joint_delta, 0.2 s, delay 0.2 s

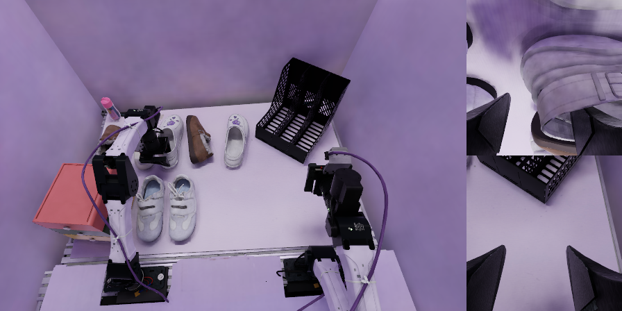R joints -4 34 43 -32 2 0, 244 -323 231, 91 -8 -40, -8 -100 2, 66. L joints -6 137 125 -82 0 -96, 446 227 57, -8 2 -100, 100 1 -8, 64. Camera -100 -49 924, 53 0 -85, -5 -100 -3

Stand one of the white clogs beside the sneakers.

R500500501500500500500 L496492496513501490446
